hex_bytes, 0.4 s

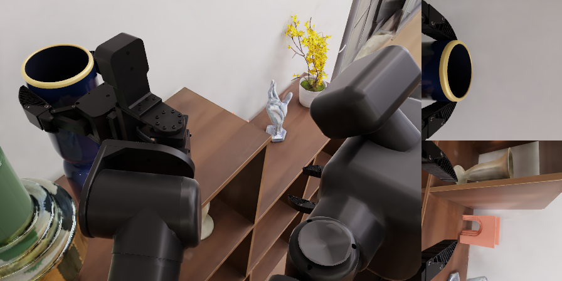R 235 904 675, -83 26 49, 51 0 86, 105. L -238 359 474, -78 0 62, 62 0 78, 99. Camera 1077, 0 73 68, 100 0 0

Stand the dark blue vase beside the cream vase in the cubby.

80080080080080080000280E9F56053DF7ED809707
